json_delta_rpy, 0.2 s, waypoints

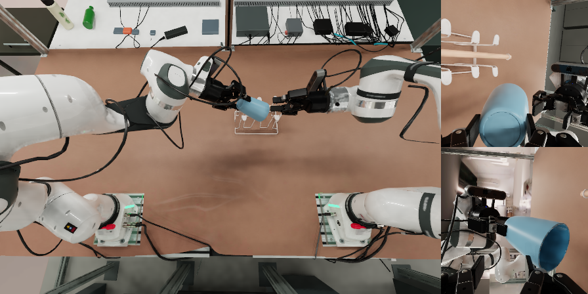R 344 -149 356, 0 100 -10, 2 -10 -100, 56. L 368 -44 329, -4 -83 -55, 4 -56 83, 61. Camera -10 32 937, 32 1 -95, -1 -100 -2

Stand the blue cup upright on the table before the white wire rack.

{"right": {"position": {"x": -0.1, "y": 0.0, "z": 6.6}, "rotation": {"roll": 2.1, "pitch": 1.0, "yaw": -1.1}}, "left": {"position": {"x": -13.5, "y": 34.3, "z": -6.3}, "rotation": {"roll": -13.2, "pitch": -2.5, "yaw": 3.4}, "grip": 0.24}}
